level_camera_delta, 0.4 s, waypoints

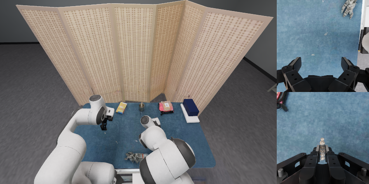R 154 1028 487, 32 92 23, 27 14 -95, 11. L -255 837 434, 2 100 -2, -3 -2 -100, 85. Camera 1150, 0 72 69, 100 0 0

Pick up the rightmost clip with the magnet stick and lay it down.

R391513539477510565490
